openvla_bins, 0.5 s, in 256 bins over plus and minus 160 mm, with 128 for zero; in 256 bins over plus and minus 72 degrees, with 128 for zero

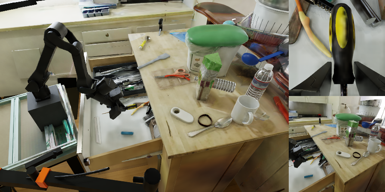R -113 65 955, 66 43 62, 25 66 -71, 19. Camera 587, -1 -74 -68

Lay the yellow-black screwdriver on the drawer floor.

129 169 156 128 128 128 13
